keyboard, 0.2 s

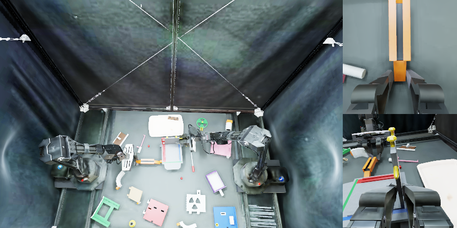R 56 1169 392, -94 33 -2, 2 13 99, 7. L -182 1234 283, 30 95 -3, -3 -2 -100, 18. Camera 1254, 2 90 44, 100 -2 0

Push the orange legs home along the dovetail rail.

R> s1 x7 L> d2 r1 s3 q2 x5
